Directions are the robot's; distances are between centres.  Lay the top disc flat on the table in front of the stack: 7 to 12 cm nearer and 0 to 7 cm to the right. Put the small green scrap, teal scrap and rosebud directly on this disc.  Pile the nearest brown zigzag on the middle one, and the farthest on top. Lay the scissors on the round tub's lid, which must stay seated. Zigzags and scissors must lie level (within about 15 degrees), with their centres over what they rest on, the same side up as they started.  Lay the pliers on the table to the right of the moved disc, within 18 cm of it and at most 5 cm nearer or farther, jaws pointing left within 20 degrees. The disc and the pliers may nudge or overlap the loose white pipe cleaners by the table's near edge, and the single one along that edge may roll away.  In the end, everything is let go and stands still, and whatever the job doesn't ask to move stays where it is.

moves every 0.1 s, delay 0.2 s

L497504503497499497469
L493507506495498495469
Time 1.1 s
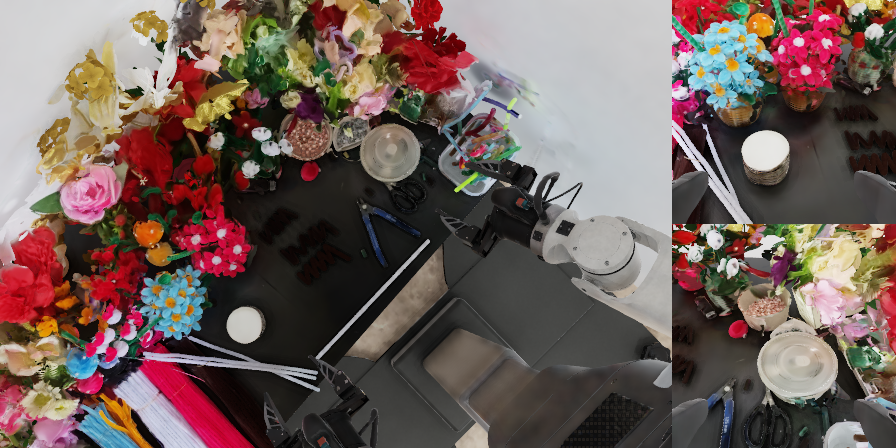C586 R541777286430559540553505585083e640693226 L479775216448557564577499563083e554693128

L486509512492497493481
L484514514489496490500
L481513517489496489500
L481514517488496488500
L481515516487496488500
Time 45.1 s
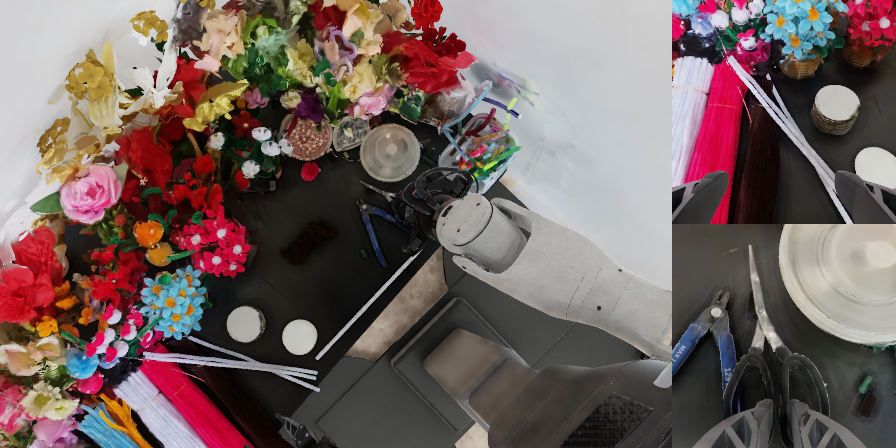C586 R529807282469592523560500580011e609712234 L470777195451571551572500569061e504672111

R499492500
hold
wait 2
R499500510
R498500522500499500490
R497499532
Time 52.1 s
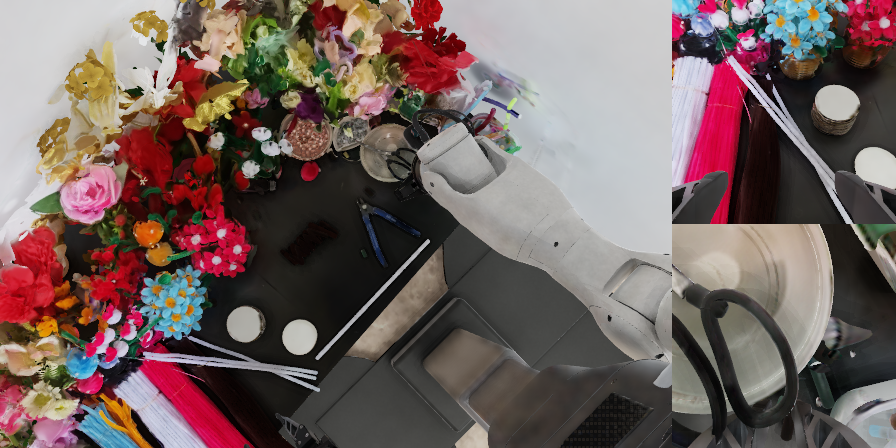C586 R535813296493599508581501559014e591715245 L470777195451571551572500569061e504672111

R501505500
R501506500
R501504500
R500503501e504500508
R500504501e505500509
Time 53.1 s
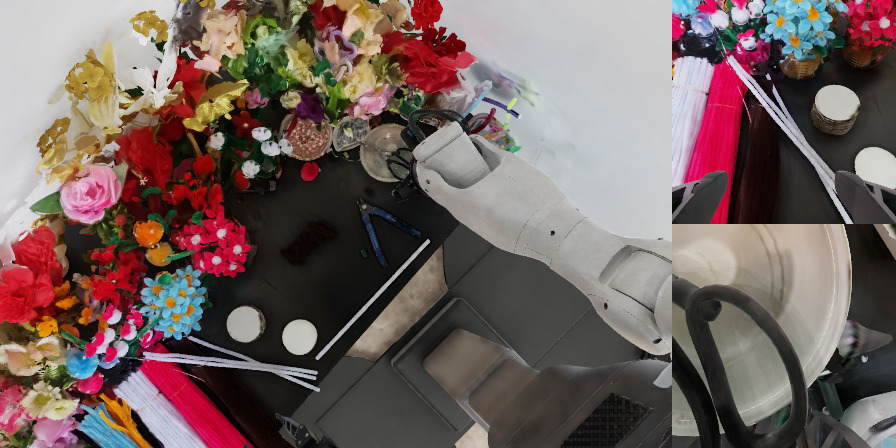C586 R535816296494600508581501559014e591715249 L470777195451571551572500569061e504672111

hold
R500501500
R500502500
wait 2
R500500500500499500487
R500500500500499500487
hold
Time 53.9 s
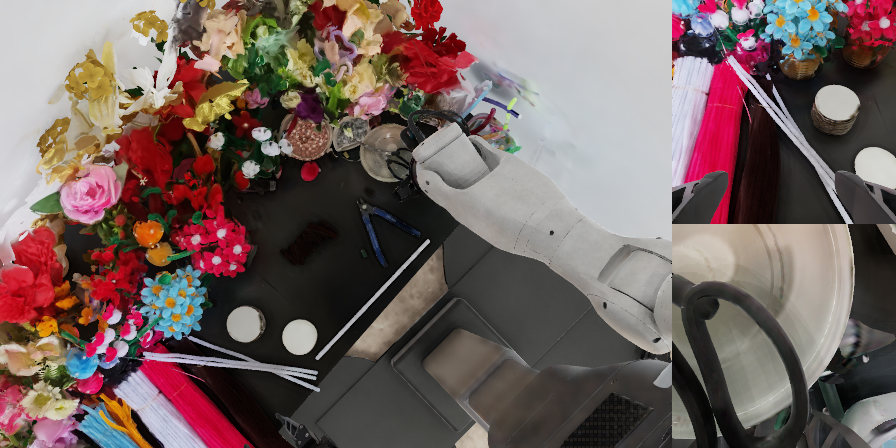C586 R535816296494600508581500559005e591715249 L470777195451571551572500569061e504672111

hold
hold
R500495499
R500490499
R499480494
R499472489
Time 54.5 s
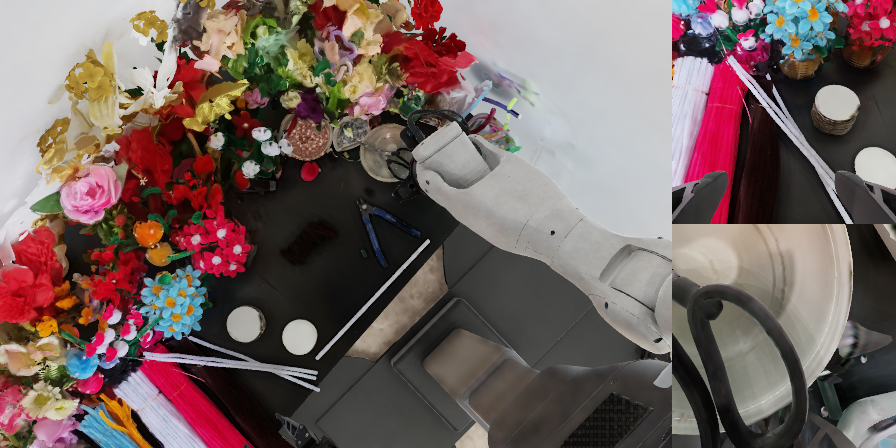C586 R535814297494600508580500560005e593715249 L470777195451571551572500569061e504672111

R499481493
R501494498
hold
hold
hold
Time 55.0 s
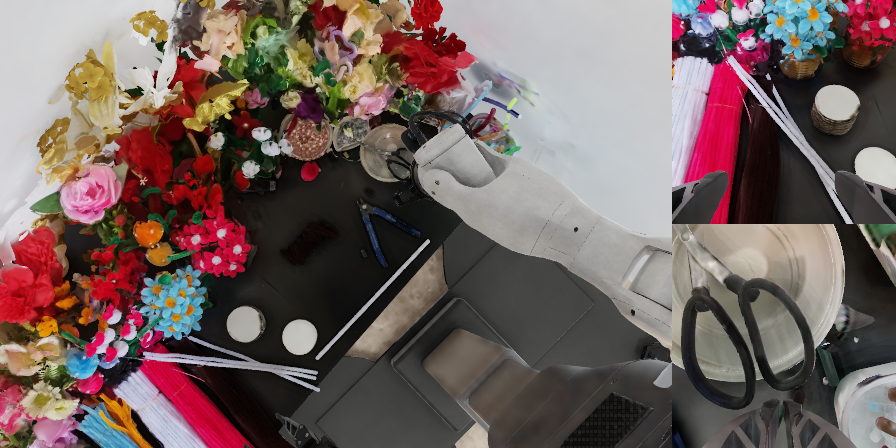C586 R534807294494600508580500560005e598714250 L470777195451571551572500569061e504672111

hold
R495500494500497501496
R489500487500492502496
R482500479500487502496
R478500474501483502496
R484499482501488502496e506498517
R484499483501488502496e505498520
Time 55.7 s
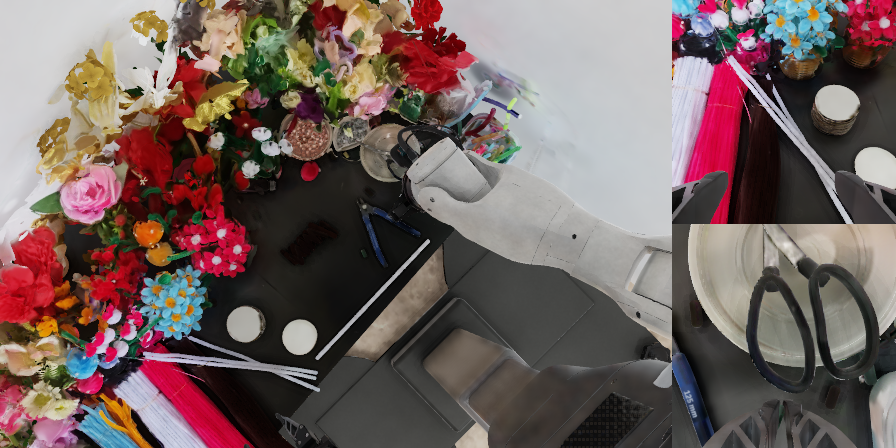C586 R529807287491599507572502570005e599714251 L470777195451571551572500569061e504672111

R481499481502484502496
R481499480500488503496
R484500482501488502496
R480500479502484503496e493498519
R482499481501488502496e494497519
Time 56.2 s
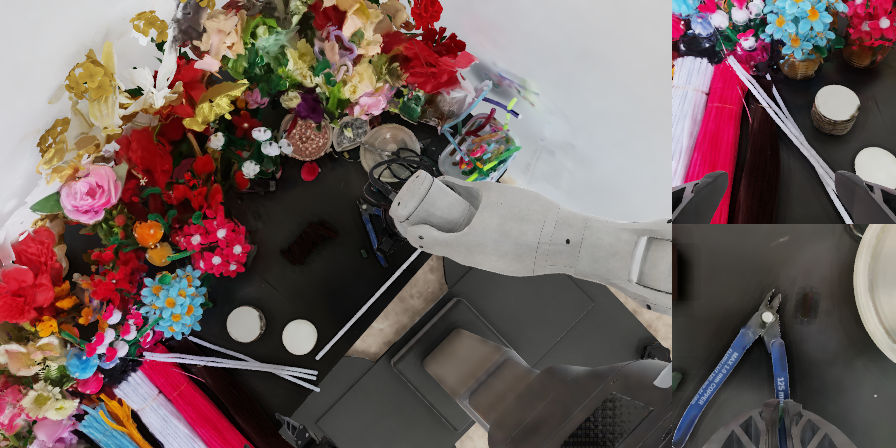C586 R521807276485599505552504585005e599714258 L470777195451571551572500569061e504672111

R484500484501488502496
R479500479501484503496
R484500483501487502496
R483499483501488502496
R478499477501485503496
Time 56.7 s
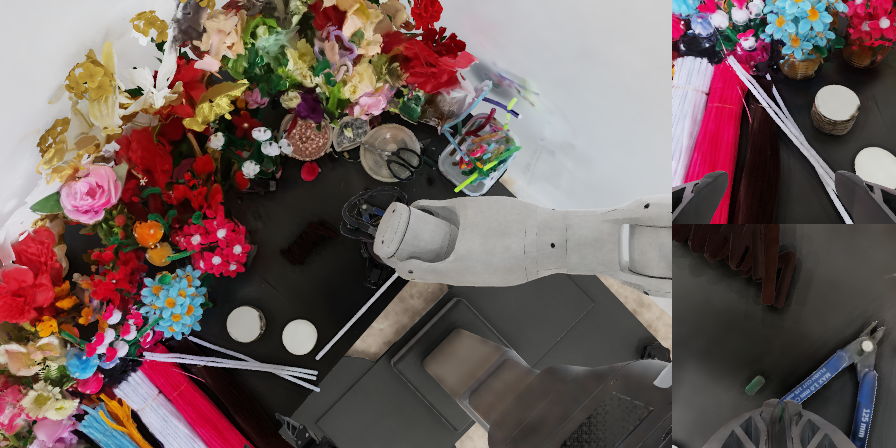C586 R512807266480598501532505595005e596713264 L470777195451571551572500569061e504672111

R481499481501488502496e483496513
R482499482501488502496e481495514
R479500480502484503496
R482499483501488502496
R481498481501488502496
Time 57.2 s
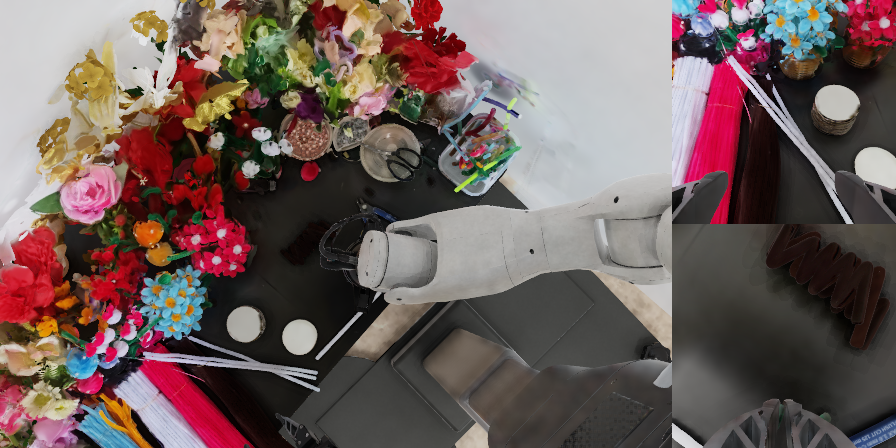C586 R504808255476597497509505599005e588711268 L470777195451571551572500569061e504672111

R479499478501484503496
R482499481501488503496
R482500484502488502496
R479500477501484502496e470491502
R481498481501488503496e475492503
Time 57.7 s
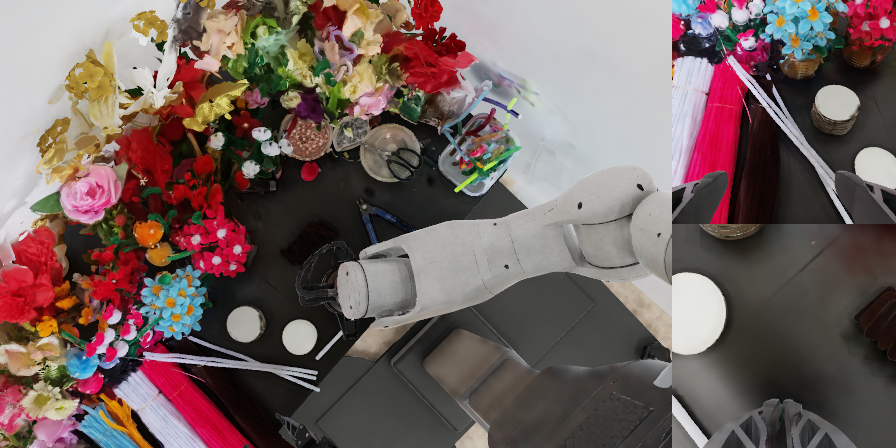C586 R495808244473596492484503599005e577709269 L470777195451571551572500569061e504672111

R483499486502488503496
R483500483501487502496
R481497482501488502496
R486501488501490502496
R489505490501491502496
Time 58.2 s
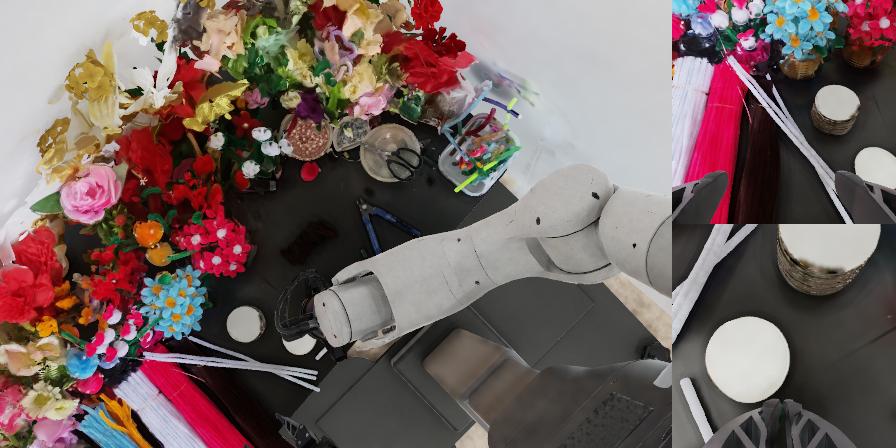C586 R486807233472595486462502592005e566706268 L470777195451571551572500569061e504672111

R493503496501495501496
R496505499
R497508501
R498509500
R500507500
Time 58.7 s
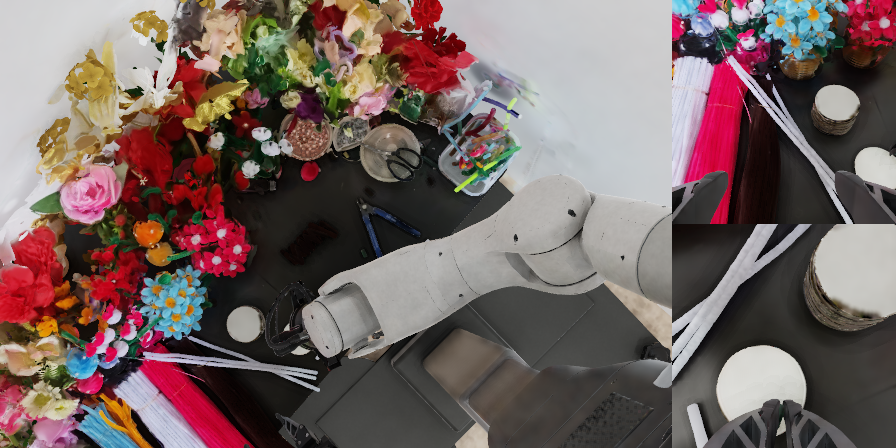C586 R483810230471594485455501589005e560704265 L470777195451571551572500569061e504672111

R500506499
R500506498
R500504499
R500504499
R500504499
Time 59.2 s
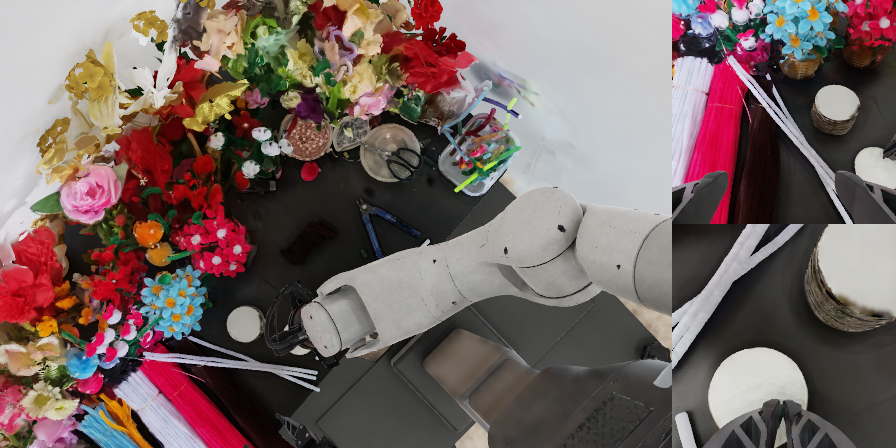C586 R483813231471595485455500589005e558704262 L470777195451571551572500569061e504672111

R500504498
R501502499500500500514
R500500499500500500510
R500500499500500500507
hold
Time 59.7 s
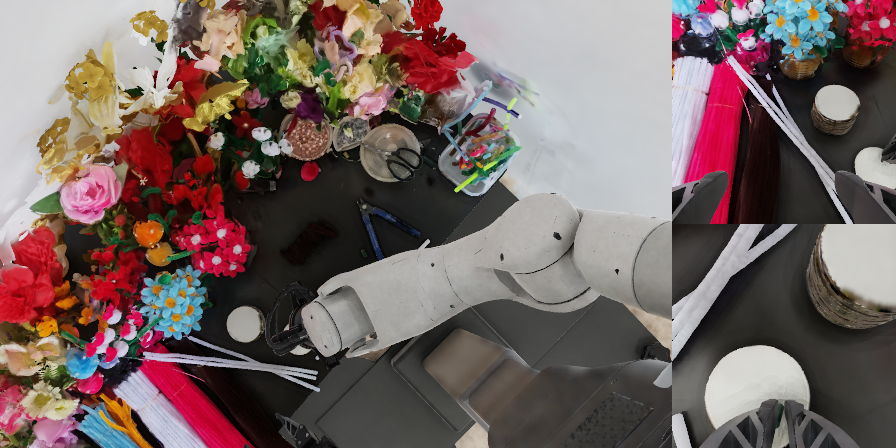C586 R483814230471594485455500589014e558704261 L470777195451571551572500569061e504672111

hold
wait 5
R500489500
R500479501
R507479511500501500513
R516484522500501500513
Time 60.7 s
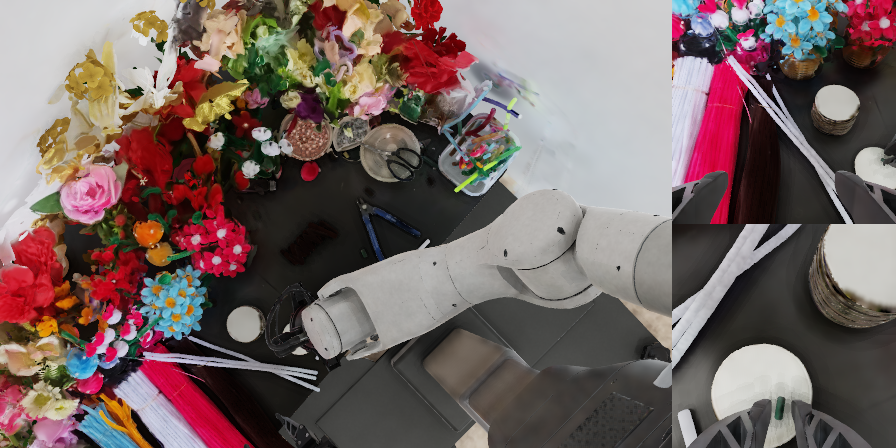C586 R484811230472595485455500589014e560704264 L470777195451571551572500569061e504672111

R517490522500501500508
R518494521500502500500
R520497522
R526501528500503499500
R525500527
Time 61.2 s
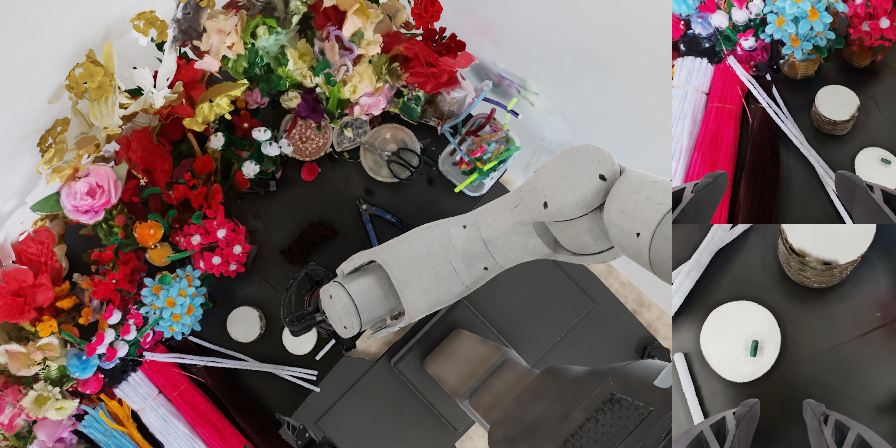C586 R492806241472595487457500590027e571704276 L470777195451571551572500569061e504672111

R524499525500502500500
R524500526500503500500
R522500523
R519500520500502500500
R514499516
